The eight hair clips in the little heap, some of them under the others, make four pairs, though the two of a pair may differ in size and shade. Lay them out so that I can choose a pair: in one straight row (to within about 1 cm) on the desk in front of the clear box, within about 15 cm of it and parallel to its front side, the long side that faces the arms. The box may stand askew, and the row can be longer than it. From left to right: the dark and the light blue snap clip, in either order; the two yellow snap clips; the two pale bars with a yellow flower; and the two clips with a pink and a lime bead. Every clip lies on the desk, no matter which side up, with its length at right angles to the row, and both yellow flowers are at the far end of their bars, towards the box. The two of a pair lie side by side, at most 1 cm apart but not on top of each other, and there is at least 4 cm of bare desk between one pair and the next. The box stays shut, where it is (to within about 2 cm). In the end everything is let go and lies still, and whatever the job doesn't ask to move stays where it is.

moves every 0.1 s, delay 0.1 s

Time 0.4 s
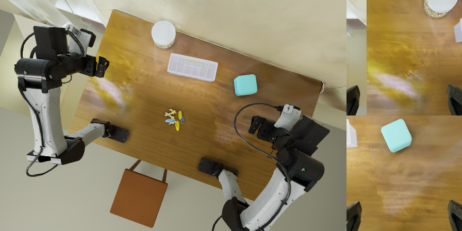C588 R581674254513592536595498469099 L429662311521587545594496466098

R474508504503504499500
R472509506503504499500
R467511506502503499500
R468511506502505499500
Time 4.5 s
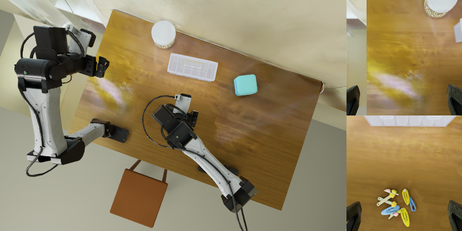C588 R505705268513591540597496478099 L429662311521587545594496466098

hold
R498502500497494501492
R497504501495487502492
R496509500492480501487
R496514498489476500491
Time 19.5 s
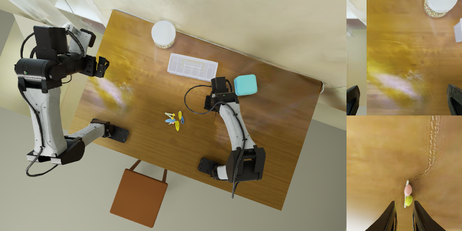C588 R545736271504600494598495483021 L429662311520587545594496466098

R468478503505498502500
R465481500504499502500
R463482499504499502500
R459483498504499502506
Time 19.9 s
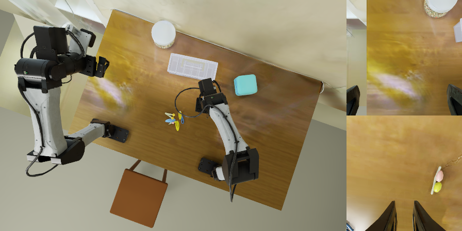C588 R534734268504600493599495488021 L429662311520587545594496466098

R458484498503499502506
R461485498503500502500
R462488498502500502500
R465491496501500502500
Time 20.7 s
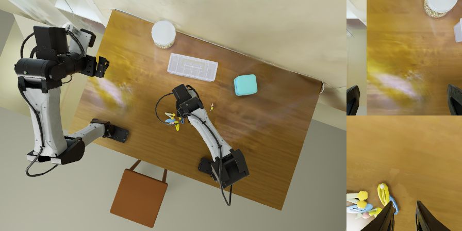C588 R514732263503600493600496495027 L429662311520587545594496466098

R481494501
R484497500
R488499500
R489501500
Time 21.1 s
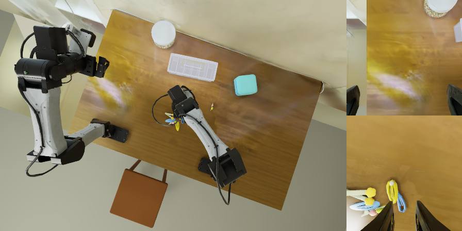C588 R510732262504600493600496497027 L429662311520587545594496466098

R491502499
R491504499
R493506499
R494506498
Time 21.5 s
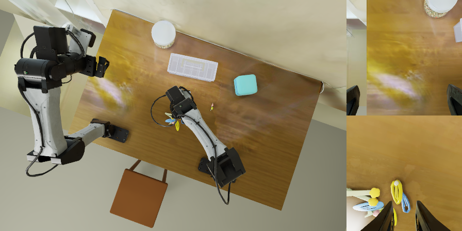C588 R508733262503600493600496497027 L429662311520587545594496466098

R497505497
R497504497
R497503497
R497502497
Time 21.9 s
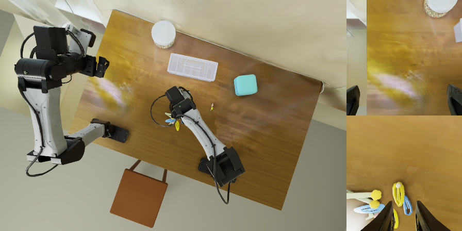C588 R508734262503600493600497496027 L429662311520587545594496466098

R497502497
R498502498
R499501499
hold
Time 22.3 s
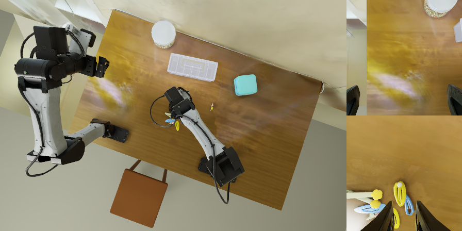C588 R507734262503600493600496496027 L429662311520587545594496466098

hold
hold
R499508497500499500500
R498517494499498500500
R497521494
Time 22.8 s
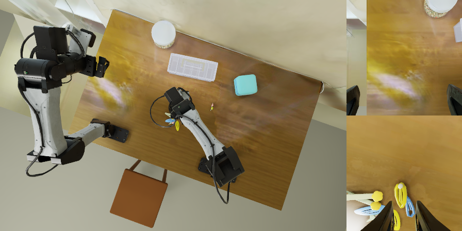C588 R507736262503600494600497496027 L429662311520587545594496466098

R497520497
R498514500
R499510501
R499506501
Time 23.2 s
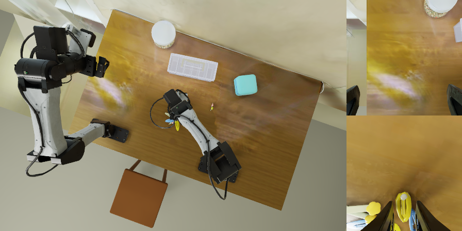C588 R506742261504600492600496498027 L429662311520587545594496466098

R499504501
R500502500
R500502500
R500502500
R500502500
R500502500
R500502500
R500502500500499500495
R500502500500499500495
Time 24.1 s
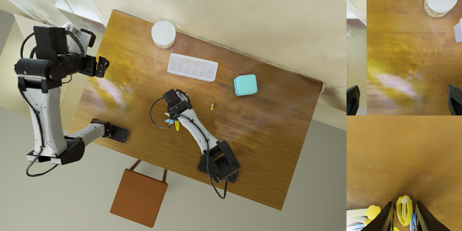C588 R506743261503600492600497498026 L429662311520587545594496466098

R500502500500499499495
R501502500500499499495
R501502500500499499495
R501502500500499499495
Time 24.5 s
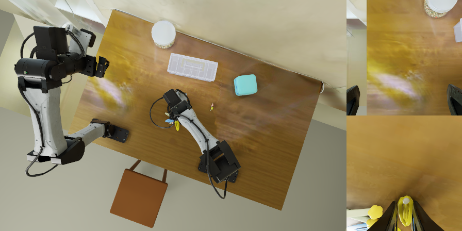C588 R505743261503600493600497498019 L429662311520587545594496466098

R501502499500499499495
R501502499500500499495
R501502499499500499495
R501502499499499499495
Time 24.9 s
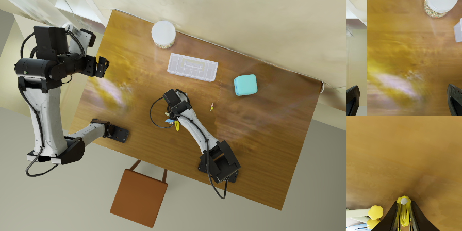C588 R505743261503600493600497498014 L429662311520587545594496466098

R501502499499499499495
R499495502502499501508
R498487504504500502500
R498479504501500501500
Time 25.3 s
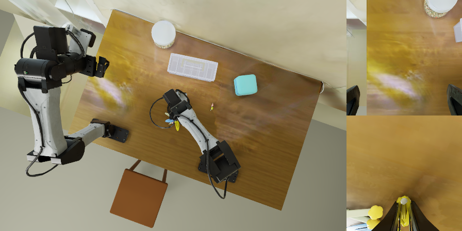C588 R505743261503600493600497498014 L429662311520587545594496466098

R498471504499500499500
R493468522502504500500
R487470543507509503500
R491480540506511502500
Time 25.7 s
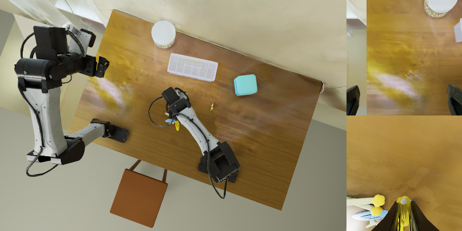C588 R504737262504599491600496497014 L429662311520587545594496466098

R496484537505512501500
R499484536505512500500
R499483537506511500500
R500484532505510500500
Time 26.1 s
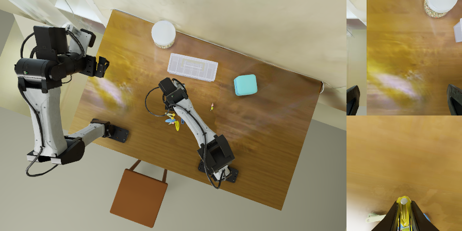C588 R501736271503600492599496490014 L429662311520587545594496466098

R501485528505509500500
R503486521504507500500
R506490516504505500500
R508493514504504500500
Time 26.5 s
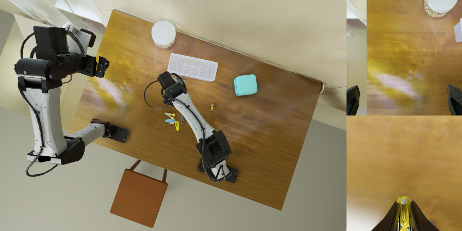C588 R500735278502600493598496483014 L429662311520587545594496466098

R509495513504503500500
R510497512503503499500
R509500511503503499500
R509502509502502499500
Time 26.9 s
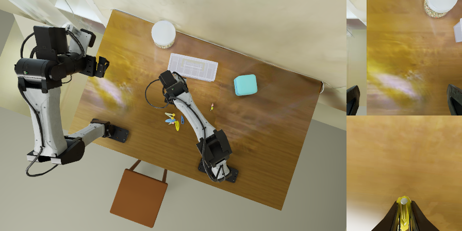C588 R501735279502600494598497481014 L429662311520587545594496466098

R508501508
R509499506
R508498506
R508497506
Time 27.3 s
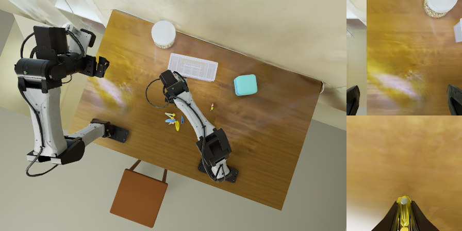C588 R501736280502600494598497480014 L429662311520587545594496466098

R507497505
R507497505
R506497505
R504497503
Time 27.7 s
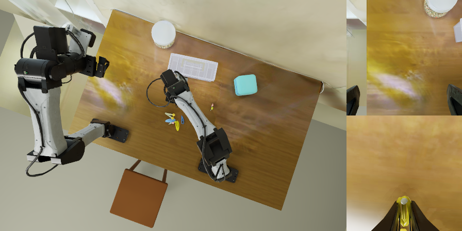C588 R502736281503600494598496479014 L429662311520587545594496466098

R501497502
R500497501
R499497501
R499497501
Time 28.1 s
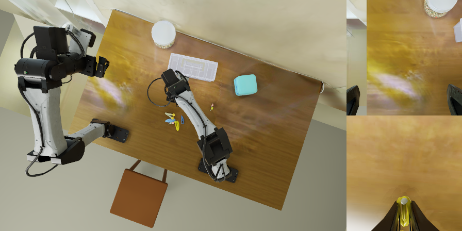C588 R503736281503600495598496479014 L429662311520587545594496466098

R499497501
R499497501
R499497501
R499497501
R499497501
R499497501
R499497501
R501503501502500501500
R503510502
R505513500
R505513499
R503510500
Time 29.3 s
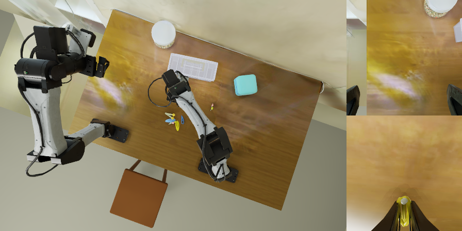C588 R503739282502600497598497479014 L429662311520587545594496466098

R502510498
R503510497
R503510496
R504510496
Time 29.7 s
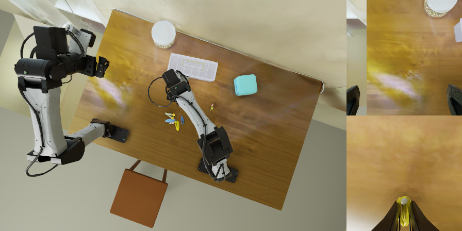C588 R503739284501600499598498479014 L429662311520587545594496466098

R504510496
R504510496
R504510496
R503509496
R502507497
R501506498499501499514
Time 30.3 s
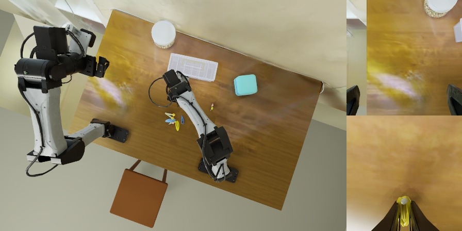C588 R504740283502600498598498479014 L429662311520587545594496466098

R500504499499501500514
R500502500499501500507
hold
hold
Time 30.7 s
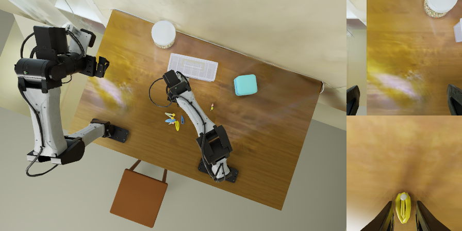C588 R504742283503600497598497479027 L429662311520587545594496466098

R499498501
R498490502502500501500
R497483504504500502500
R497475505502500501500 L506505496498507502492
R497467506500500500500 L511510492496513503492
R499466507503501501500 L521519486494519504487
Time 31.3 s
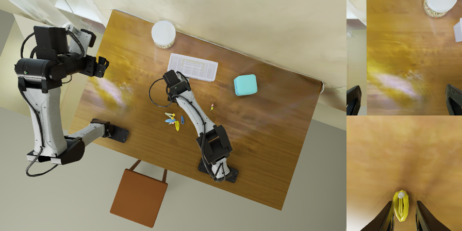C588 R504742282503600495598496479027 L429662311521587545594496465095

R504475506506501502500 L528527482493521504490
R509483500505502501500 L526525482493519503495
R517479494505502501500 L526522481496517502491
R521474493507501501500 L528521481497516502491
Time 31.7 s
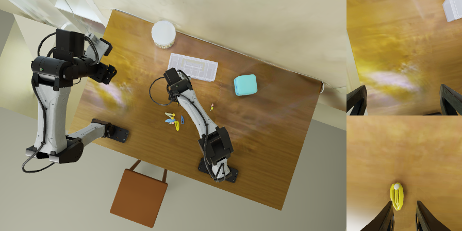C588 R506737281504600494597495478027 L437671306524592532585496447080

R525471491507501501500 L530524478497517502495
R519474495507500501500 L520518485498512502500
R521476493507500501500 L519518485498511503491
R525477489506499500500 L522520484498512503491
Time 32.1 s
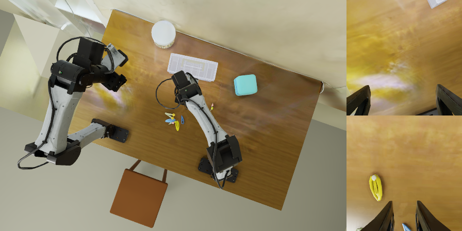C588 R514732279504600497597496475027 L446678300527593523575495434072

R532474485506500500500 L527525480497514504495
R524476491506499500500 L518519485498510503500
R523476491506499500500 L518519485499510504491
R526479488506498500500 L521522485499511504491
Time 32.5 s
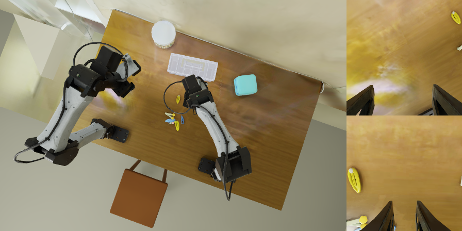C588 R523728274504600500596496473027 L455685295527595516564495423063

R532477485506499500500 L525526481497513505495
R524479491506499500500 L517521486497508505500
R523479491506498500500 L518523487497508505491
R526481486505498500500 L521526485498510505491
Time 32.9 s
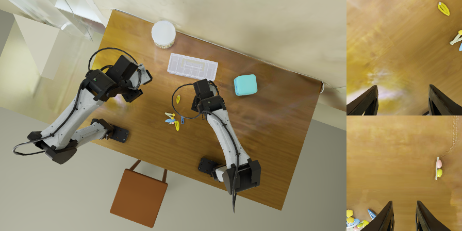C588 R532724271504600503596497471027 L463691289526596511552496415055

R532479483505499499500 L525530482497513506495
R524480488505498500500 L517524486497509506500
R523482486504498499500 L517524486498509506491
R527483483503498499500 L520525485499510506491
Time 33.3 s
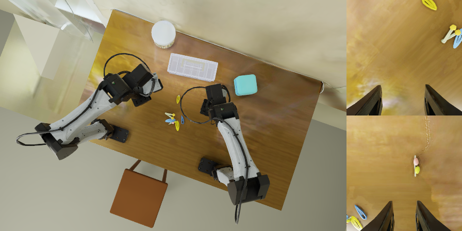C588 R541719267504600506595498469027 L471698284523597505541495409046

R532481480503498499500 L525530481498513507495
R523483485504497499500 L516525486498509506500
R522484485504497499500 L516524486498509506491
R524484483503497499500 L520525485499511506491
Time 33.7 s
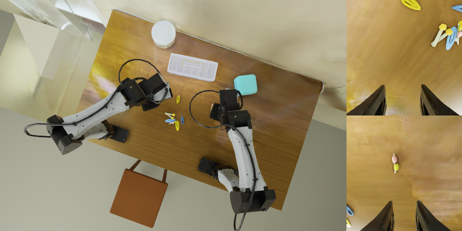C588 R550715263506599508595497468027 L479705279518598501529495404037

R531482480503498499500 L525530481499514507495
R521484485504497500500 L518523486499510506500
R521485484503496500500 L518520488500511505491
R524485482503497500500 L522519488501513505491
